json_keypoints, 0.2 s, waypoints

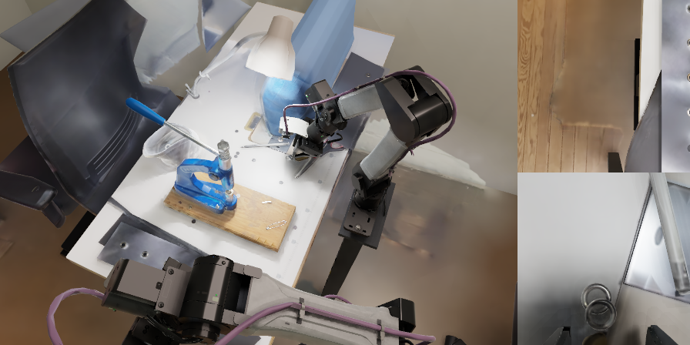R 231 -323 35, 48 12 -87, 27 -96 2, 32. L 270 278 323, 49 2 -87, 3 -100 0, 90. Camera 53 369 977, 22 -51 -83, -92 -39 0
{"right": {"points": [173.3, -337.4, 139.3, 223.9, -297.7, 34.7, 238.0, -348.1, 35.5]}, "left": {"points": [211.3, 275.6, 427.8, 271.3, 222.8, 322.9, 268.2, 332.3, 323.2]}}

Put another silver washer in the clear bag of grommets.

{"right": {"points": [171.2, -335.8, 136.5, 222.1, -292.2, 33.4, 236.8, -343.3, 32.8]}, "left": {"points": [211.3, 275.5, 427.9, 271.3, 222.7, 323.0, 268.1, 332.3, 323.3]}}
